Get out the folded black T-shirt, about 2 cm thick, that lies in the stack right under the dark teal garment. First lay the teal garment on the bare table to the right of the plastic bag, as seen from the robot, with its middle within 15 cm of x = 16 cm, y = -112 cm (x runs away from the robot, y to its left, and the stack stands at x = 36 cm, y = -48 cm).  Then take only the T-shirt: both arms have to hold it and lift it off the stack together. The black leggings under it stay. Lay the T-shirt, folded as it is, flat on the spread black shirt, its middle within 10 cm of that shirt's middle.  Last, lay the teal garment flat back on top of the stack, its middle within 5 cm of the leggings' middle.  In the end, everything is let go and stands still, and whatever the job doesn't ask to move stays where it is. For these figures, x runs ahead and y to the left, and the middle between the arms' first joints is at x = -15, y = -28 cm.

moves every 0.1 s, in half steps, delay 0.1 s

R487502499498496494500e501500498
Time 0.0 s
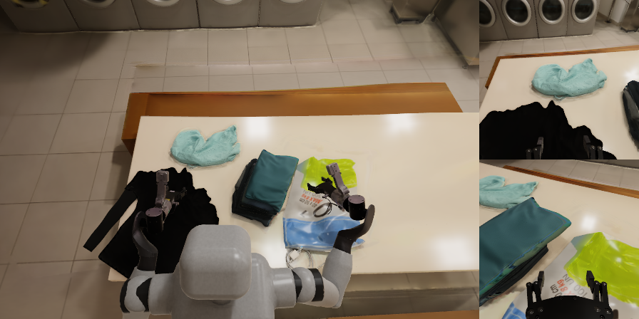C559 R586791389464560572590503542070e579774271 L426792381510560579599497489070e408780256

R456508497499486480500e504498493
R409516494499472465500e510494485
R367520482500458452500e515490479
R337520465504448447500e518488476
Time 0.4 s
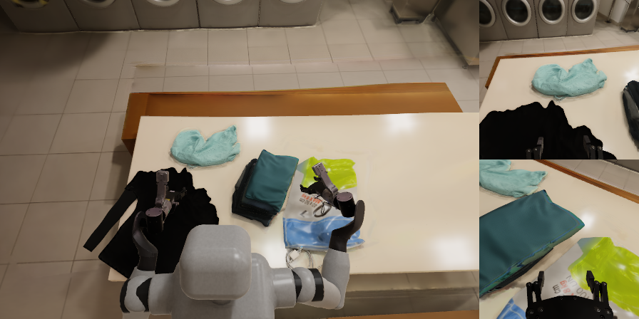C559 R574793388467567567583487554070e580773269 L426792381510560579599497489070e408780256

R318516448510444452500e518488474
R315512430512444459500e518488474
R332506421512448470500e517488477
R364500427511458480500e514490482
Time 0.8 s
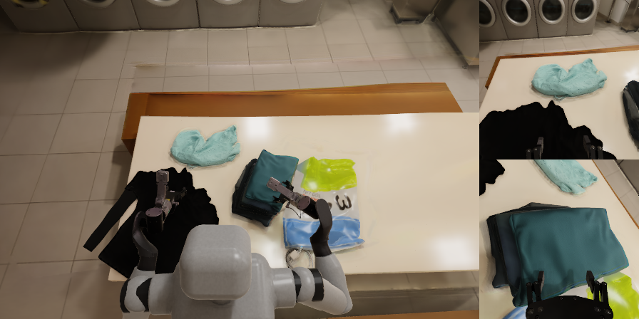C559 R540795378467573560550459576070e583771265 L426792381510560579599497489070e408780256

R416498448506474490500e509492489
R465500476501488498500e505496495
R492502494
hold
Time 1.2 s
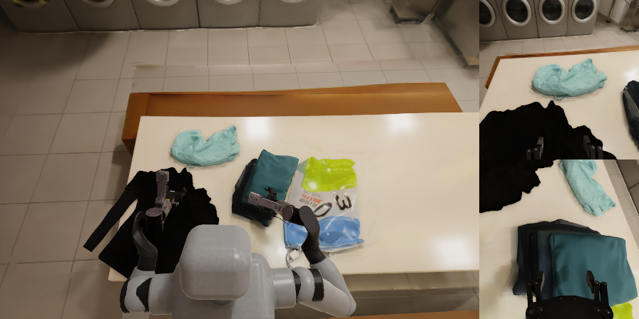C559 R526794370462572558535453581070e585770263 L426792381510560579599497489070e408780256

hold
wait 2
R499520498499500498460
R498534499499502498460
R495538497500502500472
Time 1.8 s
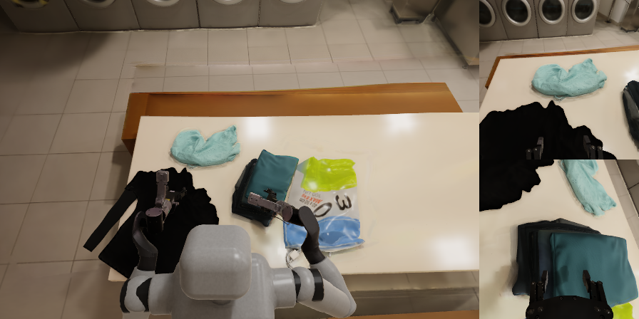C559 R526796370463572558535453581059e585770263 L426792381510560579599497489070e408780256

R495530495501500502490
R496526495
R497520497
R498516499
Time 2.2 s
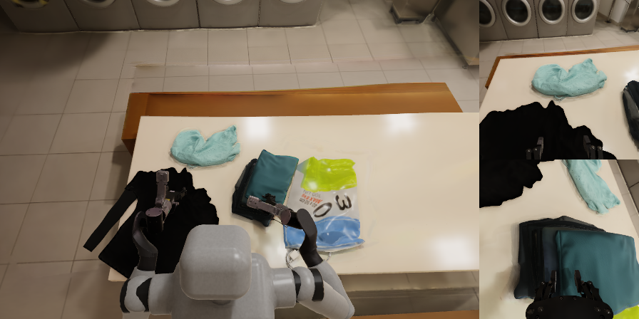C559 R525802369463572559535453581030e583770260 L426792381510560579599497489070e408780256

R498514499
R498514499
R496514499
R498512499499502498500
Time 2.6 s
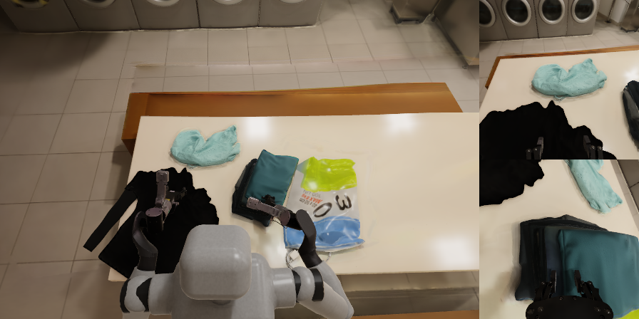C559 R525805369463572559535452581030e582771259 L426792381510560579599497489070e408780256

R499510496
R499508496
R499506496
R499506496
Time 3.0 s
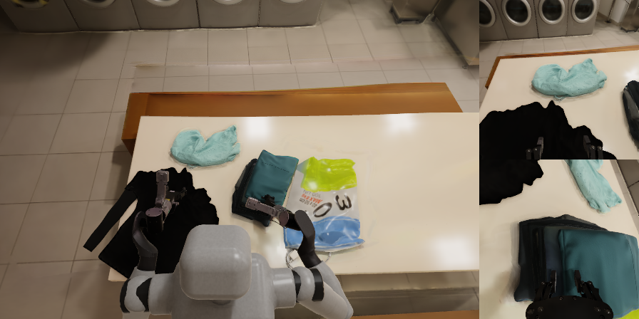C559 R525805370464572559535452580030e582771259 L426792381510560579599497489070e408780256

R499506496
R499506498
R499504498
hold
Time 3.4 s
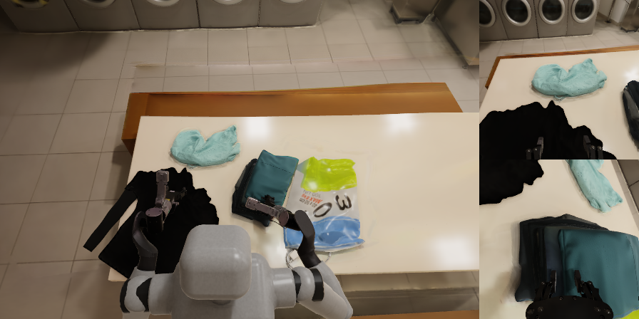C559 R525806369464572559536452580030e582771259 L426792381510560579599497489070e408780256

hold
hold
R500500500500500500469
R500500500500500500469
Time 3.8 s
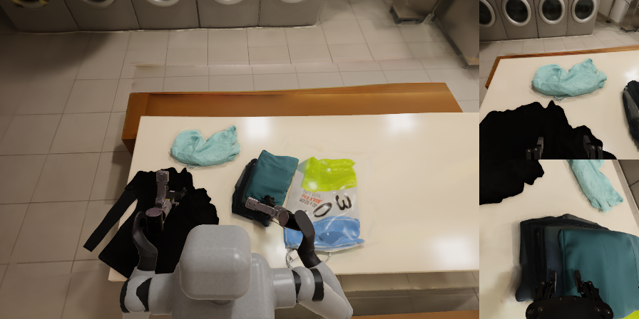C559 R524806369464572559535453581025e582771259 L426792381510560579599497489070e408780256

R500500500500500500480
R502500501500500500491
R502500501500500500491
R502498501500500500491
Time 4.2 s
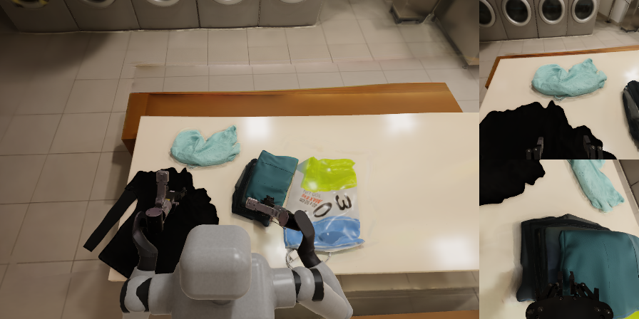C559 R524806369464573558535453581009e582771259 L426792381510560579599497489070e408780256

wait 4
R510462520506500498491
R517424541510500497491
R522394556515500496491
R522388558515500496491
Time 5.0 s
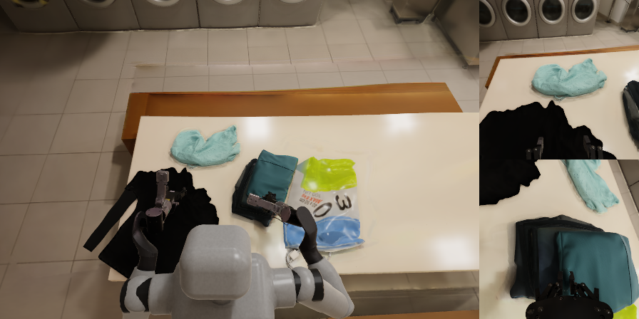C559 R526801371464573558535452581009e583771262 L426792381510560579599497489070e408780256

R520390557515500496491
R520390557517500495491
R519390555517500495491
R521390554517500495491
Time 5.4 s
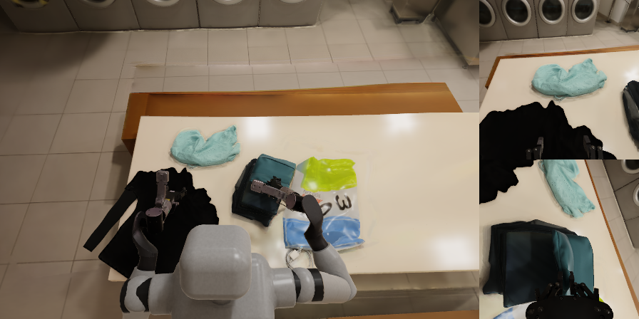C559 R530782382466569564533445577009e587768275 L426792381510560579599497489070e408780256

R521390554519500495491e534454563
R521390554519502495491e537446560
R520396552519500493491
R519398553519498493491
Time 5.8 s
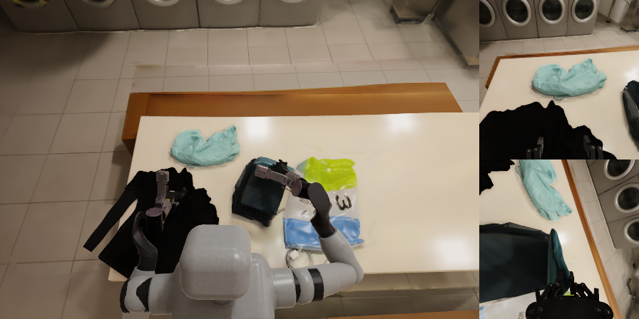C559 R536760393470563572531436570009e593759288 L426792381510560579599497489070e408780256

R518396551519498493491
R518394551519500493491e522440552
R518394551519500493491e523434548
R522394552518500491491
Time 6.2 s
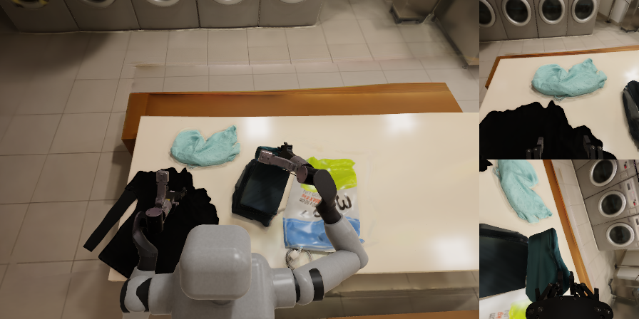C559 R540742403472556578528428563009e596750298 L426792381510560579599497489070e408780256

R518394551519498493491
R518392551519500493491
R506432531514500496491e504460524
R496468509508498498491e510476506
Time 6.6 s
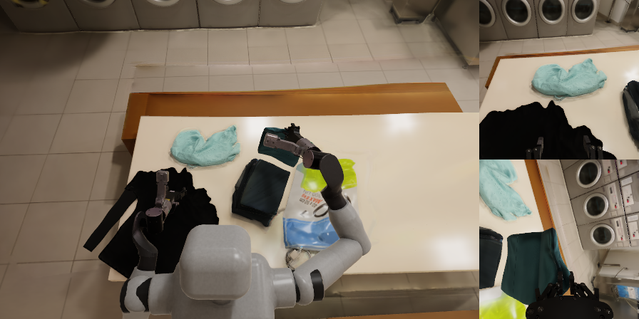C559 R544724413474550583525420555009e596742306 L426792381510560579599497489070e408780256

R498494501
R496492501
R496492499
R496492499
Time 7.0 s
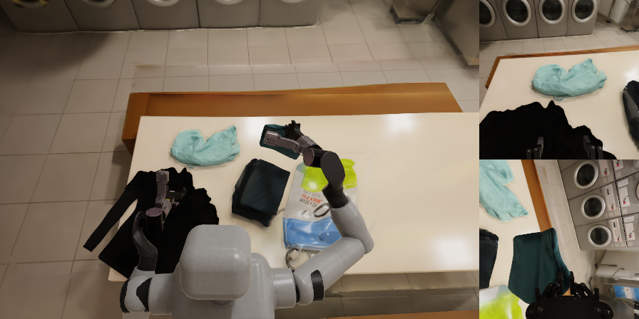C559 R545722413475549583524420555009e597739307 L426792381510560579599497489070e408780256

R496494499
R498496501
hold
hold
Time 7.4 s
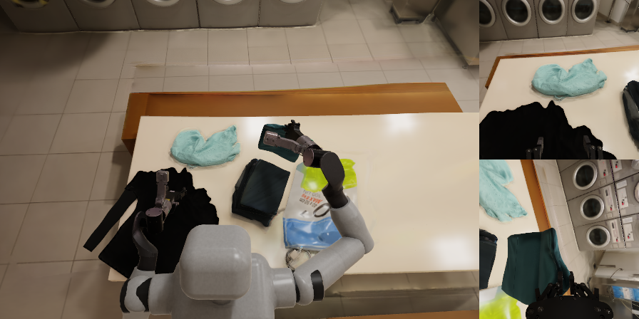C559 R544722413474548584524419554009e597739307 L426792381510560579599497489070e408780256

hold
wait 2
R510500506501502502491e500500500
R543498520501510502491e503500495
R592500535501522504491e506500490
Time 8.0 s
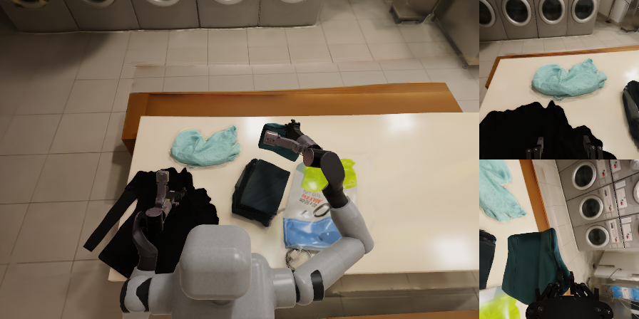C559 R545721414475548584524419553009e597739307 L426792381510560579599497489070e408780256

R644498550504532505491e510502483
R690504552505540505491e515502477
R731510543505548505491e517500472
R766520525504554505491e519498470
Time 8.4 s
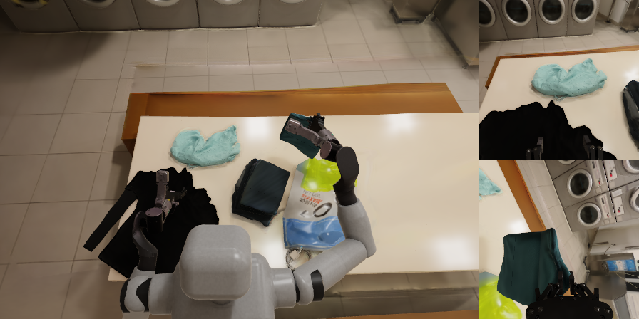C559 R576721424494544590538418543009e599739304 L426792381510560579599497489070e408780256

R793528501504558505491e519496470
R811538470503562503491e520494468
R817548433501564502491e520492466
R812556397498562501491e520490466
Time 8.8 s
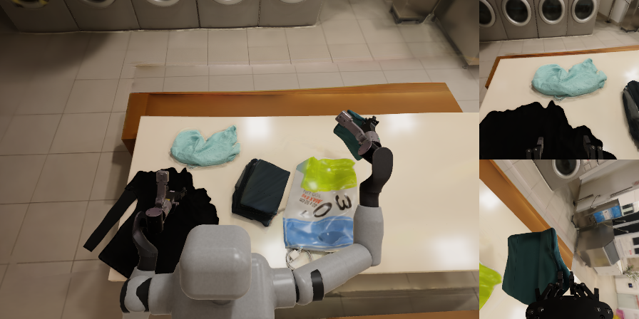C559 R635727423530541586552417521009e603738298 L426792381510560579599497489070e408780256

R795560366498560499491e518490466
R771562339496558499491e518488466
R740564323494554500491e516486469
R709562315494550500491e515486471
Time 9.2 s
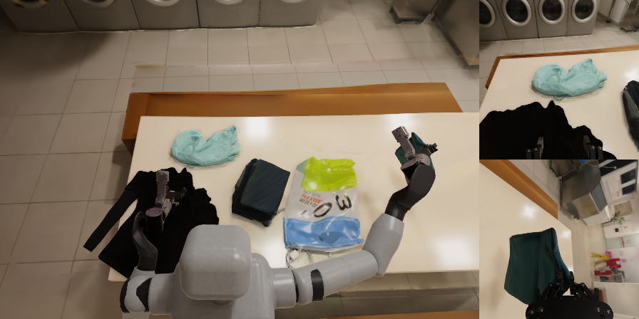C559 R686737401560541569555417502009e606737292 L426792381510560579599497489070e408780256

R674560316494544500491e514486474
R638556328494538500491e512486476
R606548347496532499491e511488478
R578538373496526501491e508490483
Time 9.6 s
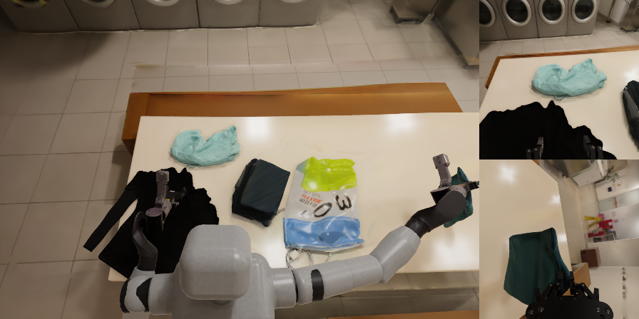C559 R725750362580543543552416488009e609734287 L426792381510560579599497489070e408780256

R555528404496520501491e506490490
R532514442498512501491e504492493
R514504475e503496495
R504496493
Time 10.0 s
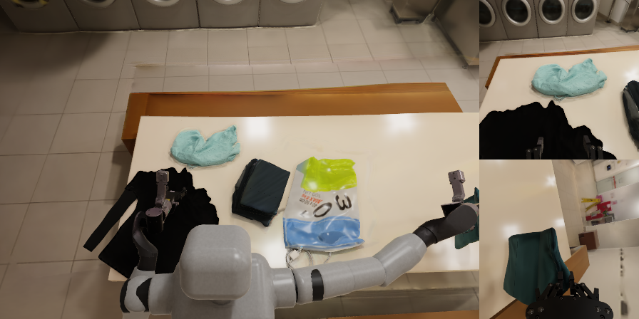C559 R735755346584544532551415484009e610732285 L426792381510560579599497489070e408780256

R501496498
R501496498
R503498495
R503498495
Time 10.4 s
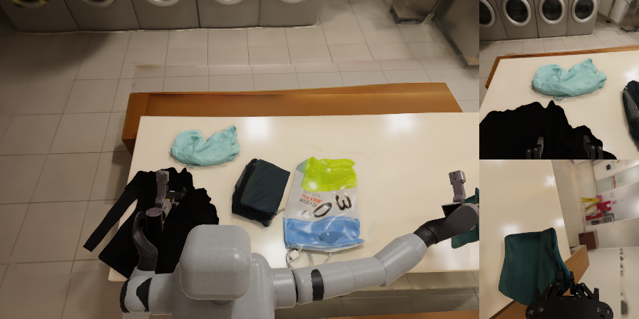C559 R735755346584544532551415483009e610732285 L426792381510560579599497489070e408780256

hold
hold
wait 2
R477520506501500504491 L521500501499502496465
R454538514502500508491 L544502501496504495465
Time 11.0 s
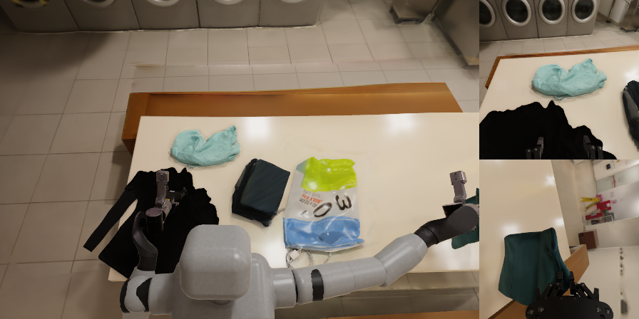C559 R734755345584544532551416483009e610733284 L427792381510560579599497489065e408781256

R446552517503498510491 L554500500496506493476
R446552517503498510491 L552500502496506493494
R446548515503500510491 L552500502496506493500e507504519
R448548514505500509491 L554500502496506493500e505502517
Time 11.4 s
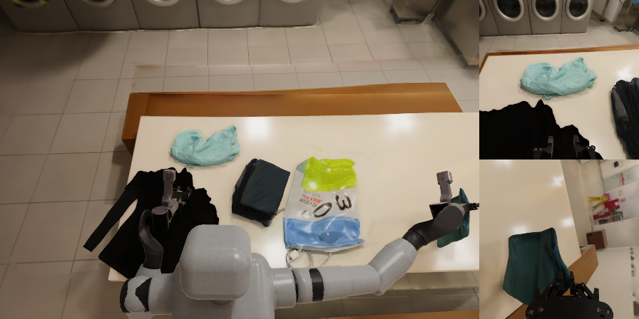C559 R724764349581549533556419482009e607742280 L436793381516562577599492486036e412782259

R448550514505500511491 L550500501496506495500
R446552515503500512491 L552500500496506495500
R448548516503500512491 L552500500496506493500
R448548516503500512491 L552500500496506493500
